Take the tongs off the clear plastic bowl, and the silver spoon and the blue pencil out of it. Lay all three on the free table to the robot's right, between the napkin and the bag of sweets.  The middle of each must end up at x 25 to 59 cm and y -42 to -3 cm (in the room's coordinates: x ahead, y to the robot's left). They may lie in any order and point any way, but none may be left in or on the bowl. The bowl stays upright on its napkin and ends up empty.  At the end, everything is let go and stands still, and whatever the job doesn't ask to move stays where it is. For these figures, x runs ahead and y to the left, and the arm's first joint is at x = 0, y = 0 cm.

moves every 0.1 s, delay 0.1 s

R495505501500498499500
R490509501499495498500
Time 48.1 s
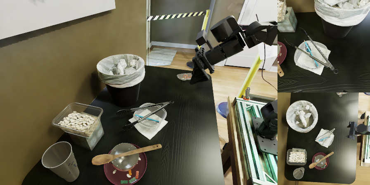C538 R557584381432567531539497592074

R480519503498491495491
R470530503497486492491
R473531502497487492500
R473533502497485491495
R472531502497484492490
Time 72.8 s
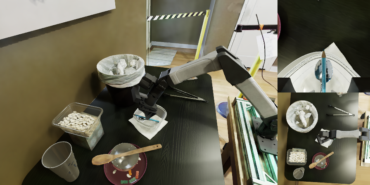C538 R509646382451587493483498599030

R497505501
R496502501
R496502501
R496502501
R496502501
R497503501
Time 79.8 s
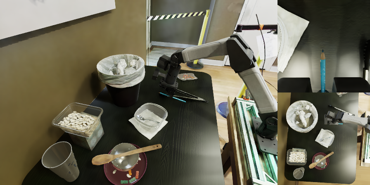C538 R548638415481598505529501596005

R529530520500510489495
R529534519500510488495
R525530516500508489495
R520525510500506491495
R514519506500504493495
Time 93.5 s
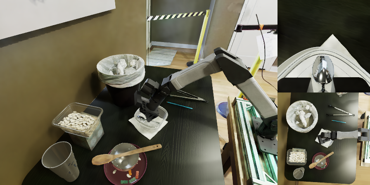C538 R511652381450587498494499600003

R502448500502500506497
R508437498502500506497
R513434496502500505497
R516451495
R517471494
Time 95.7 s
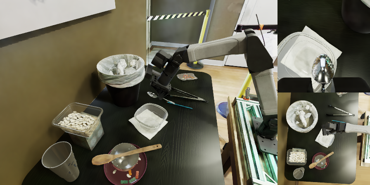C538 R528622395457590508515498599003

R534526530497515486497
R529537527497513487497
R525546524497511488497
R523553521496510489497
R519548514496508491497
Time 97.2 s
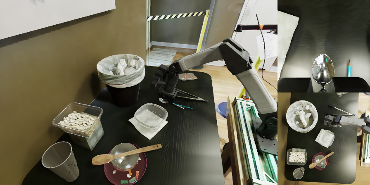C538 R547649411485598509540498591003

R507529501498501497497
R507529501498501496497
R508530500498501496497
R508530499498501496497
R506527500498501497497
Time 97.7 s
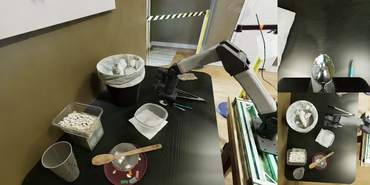C538 R548653411487599508541498591003

R506525500498501497497
R505524501498501497497
R505522501498501497497
R505521501
R504519502
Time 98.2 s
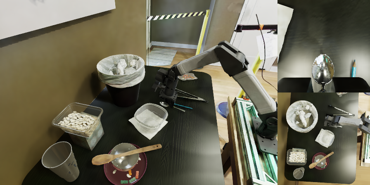C538 R549655410488599507541498591003

R504518502
R503516502
R501509502
R498502502
R497499502
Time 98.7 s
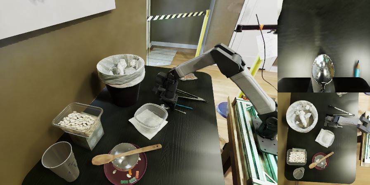C538 R551659410491599505542499591003

R498499501
hold
hold
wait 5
R500499499500500500521
R500499499500500500521
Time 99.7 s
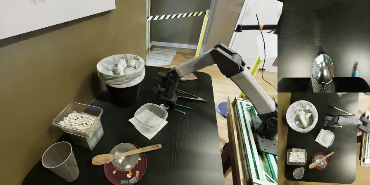C538 R550660411490599506542499591004

R500499499500500500519
hold
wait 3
R500493500501500501500
R500487500
R500471500502500503500
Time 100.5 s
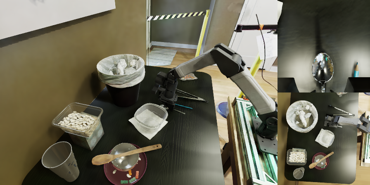C538 R550660411490599506542499591025

R499455501503500504500
R501441499504500505515
R502435498504500505515
R505447496502500503512
R508462494
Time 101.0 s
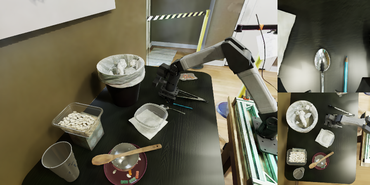C538 R549645412484598511542497591042

R509479493
R507487495
R503487497
R501487499
R499487499
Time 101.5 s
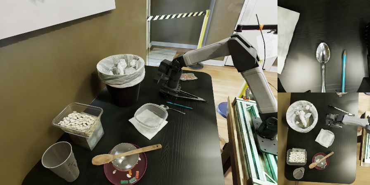C538 R551641410486599510542497591044

R499487500
R498487501
R497488502502500503500
R497491501
R499496500
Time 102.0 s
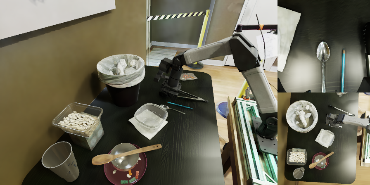C538 R551638410485598510542497591044

R500502500
R501506499
R501506499
R501506499
R501506499
R501506499
R500505499
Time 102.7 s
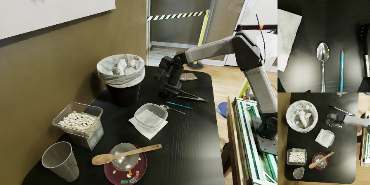C538 R551636410484598511542497591044

R499504500
R499503501
R500503500
R500503500
R500502499
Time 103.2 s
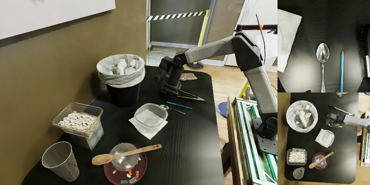C538 R551637410484598511542497591044

R501502499
R501502500
hold
R500502499
R500502499
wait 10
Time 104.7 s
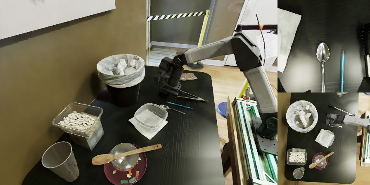C538 R551638410484598511542497591044

hold
hold
hold
hold
hold
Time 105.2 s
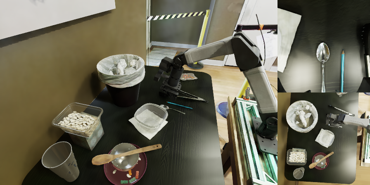C538 R551638410484598511542497591044

done
